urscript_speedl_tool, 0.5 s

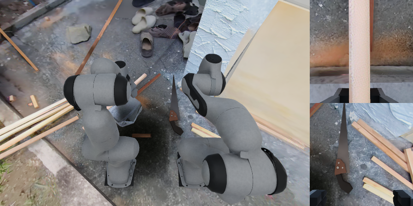R 263 848 517, 1 100 0, 100 -1 -1, 78. L -178 1042 638, 0 100 -1, 75 0 -66, 22. Camera 1156, 2 88 47, 100 -2 0

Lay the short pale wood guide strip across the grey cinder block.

speedl(in_tool([0.000, 0.000, 0.000, 0.00, 0.00, 0.00]), a=5) # right
rq_move(0) # right
speedl(in_tool([0.001, 0.001, 0.000, 0.00, 0.00, 0.00]), a=5) # left
rq_move(255) # left
